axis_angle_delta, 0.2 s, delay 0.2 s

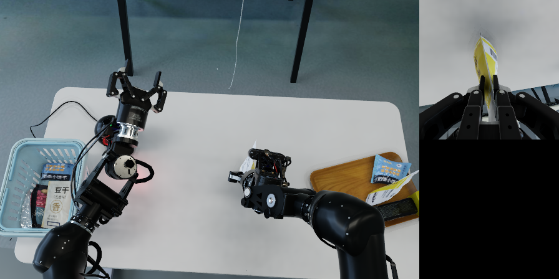R 458 -51 130, 48 7 -87, 9 99 13, 13. L 647 242 358, 97 -12 22, -3 83 56, 82. Camera 74 32 1167, 43 3 -90, 8 -100 0

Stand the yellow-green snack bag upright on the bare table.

right position: -0.5 3.1 -1.7; rotation: 0.02 0.00 1.00 10.1; gripper: 1.0
left position: -5.2 -1.7 -3.6; rotation: -0.48 0.87 -0.14 10.1; gripper: 7.3
